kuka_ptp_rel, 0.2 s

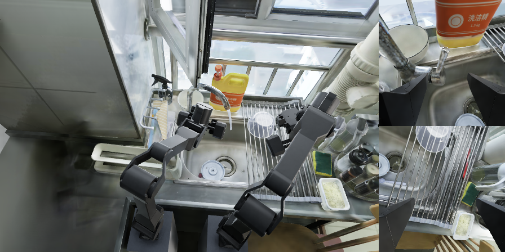R joints -34 84 85 -68 0 -56, 277 -319 221, 33 -21 -92, 32 -89 32, 86. L joints -24 95 51 5 -7 -6, 417 -25 103, 76 -19 -62, -25 -97 0, 54. Camera -122 0 875, 55 4 -84, 9 -100 1

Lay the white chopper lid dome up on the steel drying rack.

R: GRIP(86.0)
L: PTP_REL {A1 -6.29, A2 -0.39, A3 4.21, A4 -17.42, A5 -3.22, A6 -9.41}
L: GRIP(51.4)
